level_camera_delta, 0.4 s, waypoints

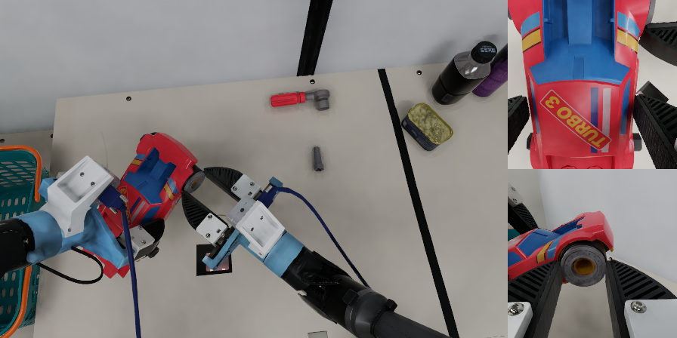R -90 538 161, -77 7 63, 63 -1 77, 39. L -199 548 134, 37 82 43, 76 0 -65, 94. Camera 723, -1 94 33, 100 1 0

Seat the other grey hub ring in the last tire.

R500502501499501501515 L500500500500501500459
